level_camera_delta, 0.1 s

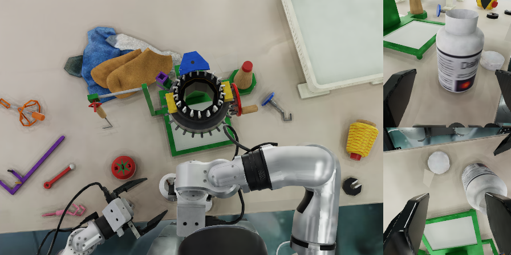R 1 800 77, -1 100 -6, -100 -1 3, 55. L -85 870 79, 81 21 55, 56 0 -83, 80. Camera 927, 0 96 26, 100 0 0

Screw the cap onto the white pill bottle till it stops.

R509517500501478499501 L500500500500500500501
